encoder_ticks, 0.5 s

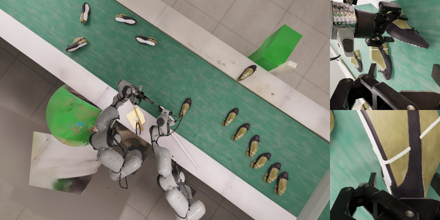R joints 69 67 -29 -67 23 139 -16, 534 292 30, 25 3 -97, -83 53 -20, 89. L joints 64 42 -33 -100 -28 105 48, 550 470 179, 8 -82 -56, 8 57 -82, 89. Camera 496 260 1511, 5 4 -100, 57 -82 -1
2838,2816,1717,1287,2313,3626,1863,89,2772,2521,1669,915,1729,3242,2590,89

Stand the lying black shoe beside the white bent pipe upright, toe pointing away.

2862,2840,1675,1273,2291,3684,1886,89,2772,2521,1669,915,1729,3242,2590,89
